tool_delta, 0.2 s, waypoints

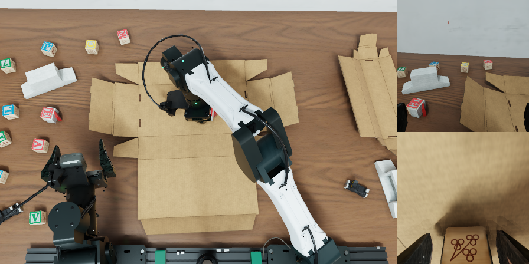R 33 880 355, 18 98 -2, 6 1 100, 53. L -244 708 199, -16 8 98, 99 2 16, 94. Camera 903, 2 95 32, 100 -2 0

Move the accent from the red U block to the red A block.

R507500493498501500465 L500500500
